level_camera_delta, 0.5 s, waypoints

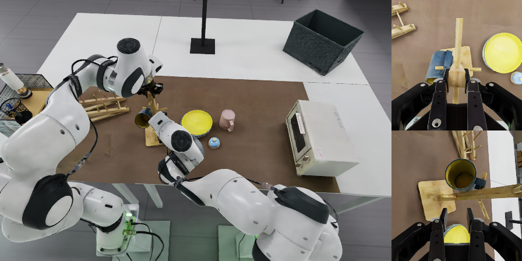R -161 804 552, -37 68 63, 6 -66 75, 37. L -197 715 660, -1 95 30, 100 0 3, 26. Camera 1040, 1 84 55, 100 -2 0

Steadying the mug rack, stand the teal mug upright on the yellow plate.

R407559508525526474501 L500500500500500500475
